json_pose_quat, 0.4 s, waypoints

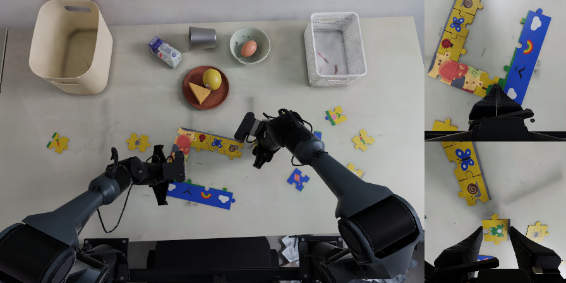R 312 -152 44, 2 1 -100, 87 -50 2, 53. L 228 119 15, 4 -35 -94, -100 -9 -1, 0. Camera 156 7 834, 21 -1 -98, -1 -100 0
{"right": {"position": [0.312, -0.152, 0.044], "rotation": [0.003, 0.865, 0.502, 0.010], "gripper": 0.053}, "left": {"position": [0.228, 0.119, 0.015], "rotation": [0.115, 0.726, -0.664, 0.136], "gripper": 0.000}}

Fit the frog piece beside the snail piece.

{"right": {"position": [0.309, -0.128, 0.035], "rotation": [0.005, 0.819, 0.573, 0.002], "gripper": 0.051}, "left": {"position": [0.225, 0.121, 0.011], "rotation": [0.114, 0.726, -0.666, 0.128]}}
